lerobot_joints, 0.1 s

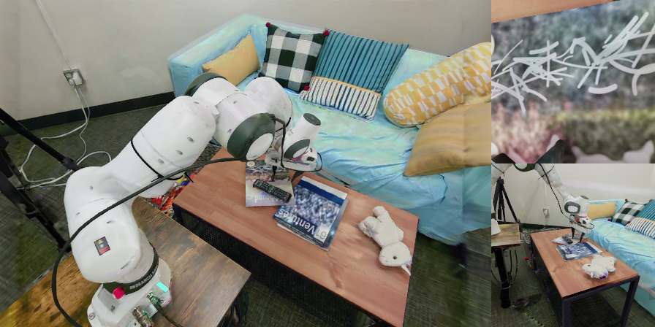R joints -24 54 13 -93 0 139 -1, 627 -116 486, -8 15 -99, 48 -86 -17, 80. Camera -65 -383 1369, 57 37 -73, 56 -83 1
{"j1.pos": -23.7, "j2.pos": 53.6, "j3.pos": 12.9, "j4.pos": -93.0, "j5.pos": 0.0, "j6.pos": 139.4, "j7.pos": -1.3, "grip.pos": 100}

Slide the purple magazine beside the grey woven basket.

{"j1.pos": -23.3, "j2.pos": 51.0, "j3.pos": 13.9, "j4.pos": -98.4, "j5.pos": -1.0, "j6.pos": 141.4, "j7.pos": -3.3, "grip.pos": 100}
